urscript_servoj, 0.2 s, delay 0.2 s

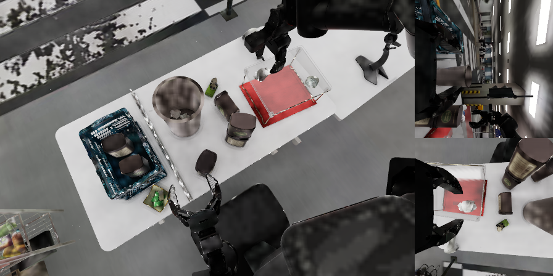R joints 67 -139 -35 -72 -41 13 55, 539 -378 216, 0 0 -100, 100 -2 0, 76. L joints 51 12 -15 -131 -9 -18 9, 317 106 293, 97 -23 5, -22 -97 -5, 97. Camera 208 104 956, 25 -16 -95, -54 -84 0
servoj([1.1672, -2.4309, -0.6132, -1.2623, -0.7104, 0.2301, 0.9661]) # right
rq_move(54) # right
servoj([0.8937, 0.2181, -0.2690, -2.2786, -0.1643, -0.3134, 0.1536]) # left
rq_move(0) # left

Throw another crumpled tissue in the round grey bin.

servoj([1.1937, -2.4319, -0.6131, -1.2436, -0.7090, 0.2177, 0.9527]) # right
